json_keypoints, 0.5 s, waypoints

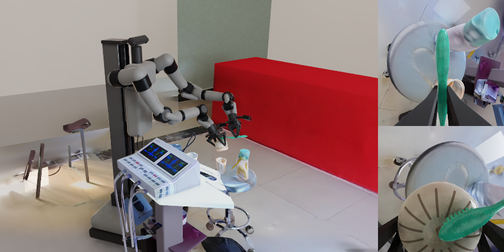R 430 169 149, 50 3 -87, 79 -43 44, 72. L 520 187 212, 34 -49 -80, -16 -87 46, 10. Camera 901 -1722 979, -31 89 -34, 94 33 0
{"right": {"points": [370.4, 165.1, 253.1, 394.4, 188.8, 129.1, 466.5, 149.1, 169.4]}, "left": {"points": [479.6, 246.3, 308.0, 517.7, 174.4, 218.5, 522.5, 200.5, 204.6]}}

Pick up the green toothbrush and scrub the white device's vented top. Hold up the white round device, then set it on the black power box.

{"right": {"points": [369.3, 165.6, 253.3, 410.3, 181.6, 138.9, 449.9, 159.7, 161.1]}, "left": {"points": [490.1, 248.1, 301.0, 529.1, 178.6, 210.8, 532.2, 195.8, 201.1]}}
